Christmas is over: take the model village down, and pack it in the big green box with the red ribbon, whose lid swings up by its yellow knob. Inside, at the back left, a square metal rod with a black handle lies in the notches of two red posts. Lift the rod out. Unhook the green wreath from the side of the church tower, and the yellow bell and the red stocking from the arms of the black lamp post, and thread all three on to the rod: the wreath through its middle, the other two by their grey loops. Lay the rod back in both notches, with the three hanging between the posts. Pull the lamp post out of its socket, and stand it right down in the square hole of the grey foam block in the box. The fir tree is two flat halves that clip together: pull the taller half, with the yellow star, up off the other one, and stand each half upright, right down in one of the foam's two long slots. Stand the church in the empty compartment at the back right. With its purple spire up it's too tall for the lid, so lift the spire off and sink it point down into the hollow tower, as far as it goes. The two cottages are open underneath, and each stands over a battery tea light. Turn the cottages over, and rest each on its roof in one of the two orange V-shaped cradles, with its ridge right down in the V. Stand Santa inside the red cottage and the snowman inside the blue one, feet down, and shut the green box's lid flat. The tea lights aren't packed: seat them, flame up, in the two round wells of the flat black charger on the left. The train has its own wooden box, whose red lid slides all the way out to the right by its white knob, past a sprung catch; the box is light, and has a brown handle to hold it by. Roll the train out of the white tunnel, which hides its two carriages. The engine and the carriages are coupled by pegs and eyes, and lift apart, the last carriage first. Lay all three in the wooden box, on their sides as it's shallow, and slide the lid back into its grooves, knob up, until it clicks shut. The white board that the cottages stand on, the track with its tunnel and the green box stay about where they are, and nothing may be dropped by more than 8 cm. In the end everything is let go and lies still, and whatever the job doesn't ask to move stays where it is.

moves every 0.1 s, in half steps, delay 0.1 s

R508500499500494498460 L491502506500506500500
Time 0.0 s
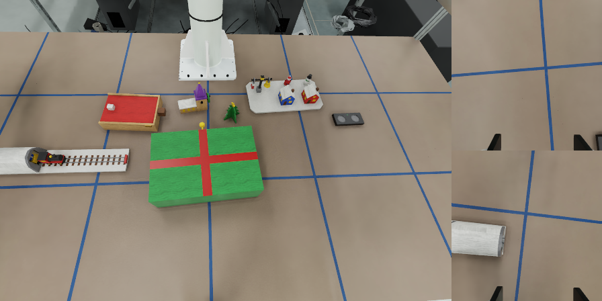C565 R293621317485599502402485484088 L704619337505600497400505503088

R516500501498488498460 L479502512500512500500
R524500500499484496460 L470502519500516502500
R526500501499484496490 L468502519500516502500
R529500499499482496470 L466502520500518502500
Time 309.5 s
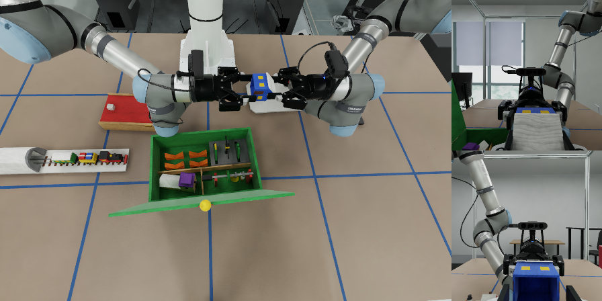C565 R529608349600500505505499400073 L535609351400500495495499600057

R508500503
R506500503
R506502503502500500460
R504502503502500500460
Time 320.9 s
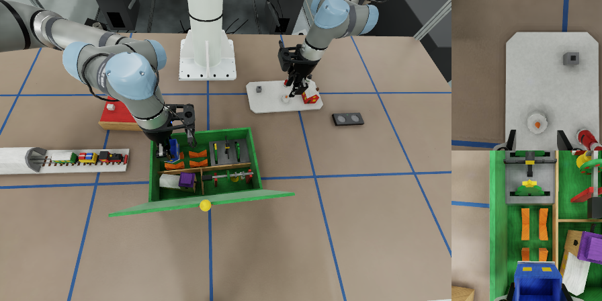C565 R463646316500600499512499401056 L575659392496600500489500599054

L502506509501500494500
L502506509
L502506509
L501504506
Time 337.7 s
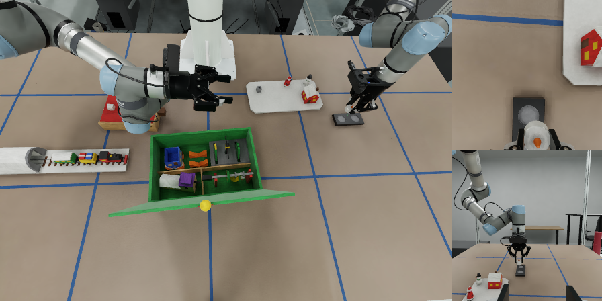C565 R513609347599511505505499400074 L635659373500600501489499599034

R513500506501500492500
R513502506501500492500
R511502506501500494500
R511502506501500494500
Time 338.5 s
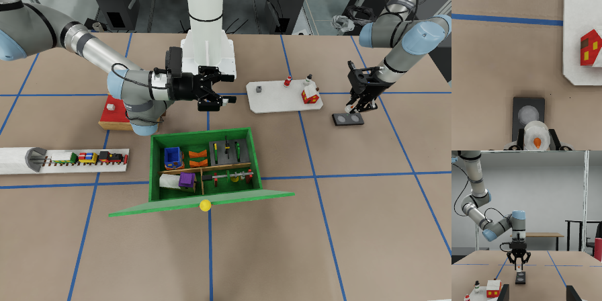C565 R515608347600506505505500400074 L635659373500600501489499599034

R511500506501500494500
R511502506501500494500
R509502506501500494500
R509502506501500494500
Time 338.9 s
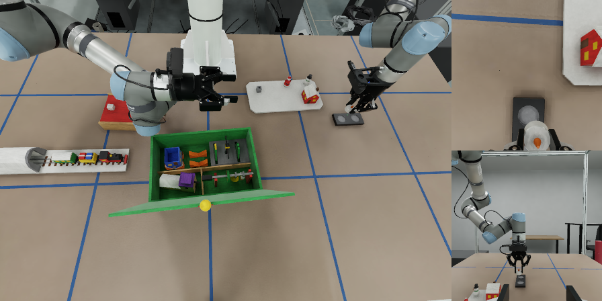C565 R516608348600503505505500400074 L635659373500600501489499599034

R509500506501500494500
R509500506
R507500505
R505500505
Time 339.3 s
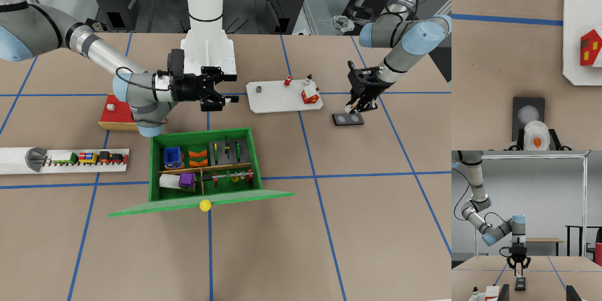C565 R517608348600501505505500400074 L635659373500600501489499599034

R503502505
R503502505
hold
hold
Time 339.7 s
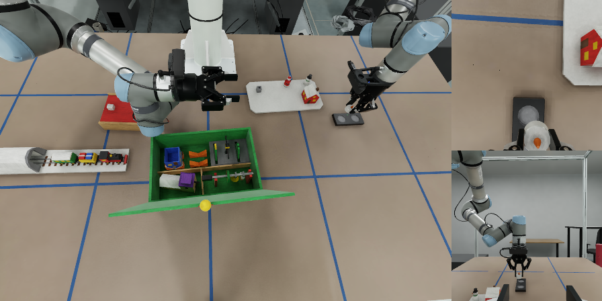C565 R518608349600500505505500400074 L635659373500600501489499599034

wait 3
L498508498
L499518494
L498526491500500498490
L496530489
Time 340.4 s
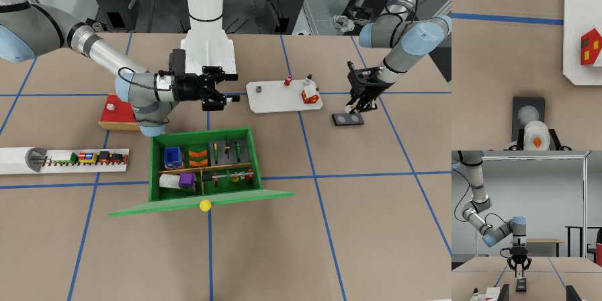C565 R518609349600501505505500400074 L635660372500600501489499599034

L494530487
L496526489
L496524491
L496522491
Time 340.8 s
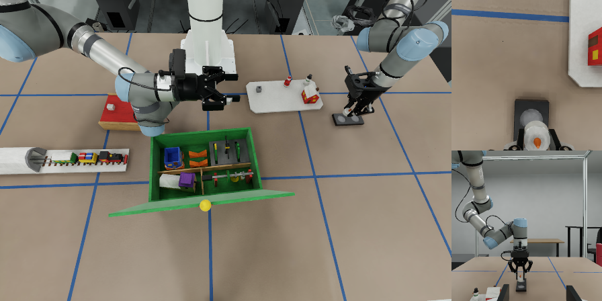C565 R518609349600501505505500400074 L635664371501600501489499599034

L497522493
L497520493
L497520495
L497518495
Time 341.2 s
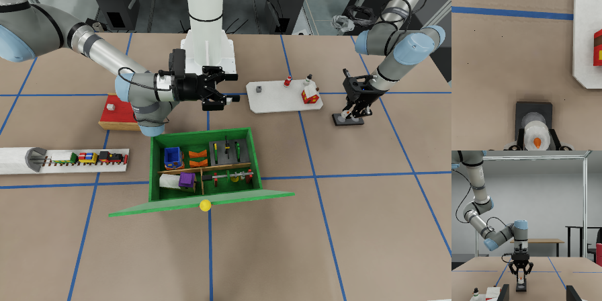C565 R518609349600501505505500400074 L634666370501600501489499599034

L497516495
L497512495
L496512497
L498510498
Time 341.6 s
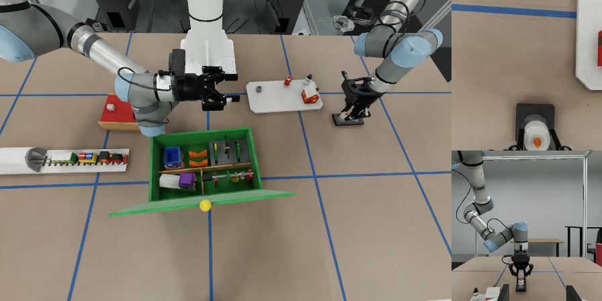C565 R518609349600501505505500400074 L634668370501600501489499599034

L498510498
L498510498
L498510498
L498508500
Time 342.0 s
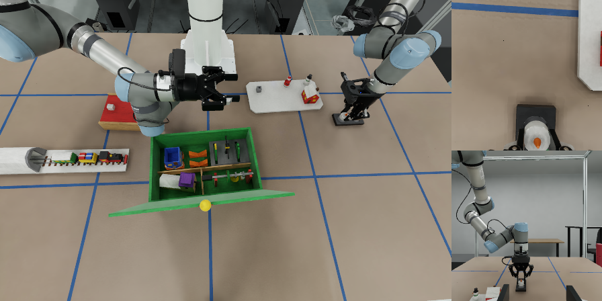C565 R518609349600501505505500400074 L634669370501600501489499599034

L498508500
L498508500
L498508500
L498510498
